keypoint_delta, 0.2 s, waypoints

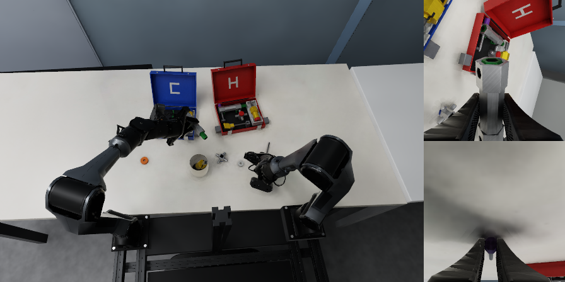R 213 906 404, 20 80 57, -95 0 33, 13. L -64 763 472, 68 53 50, 42 -85 32, 24. Camera 922, 0 88 47, 100 0 0

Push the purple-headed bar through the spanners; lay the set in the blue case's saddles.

R499477501488501504512501495 L507504506523503453533481469
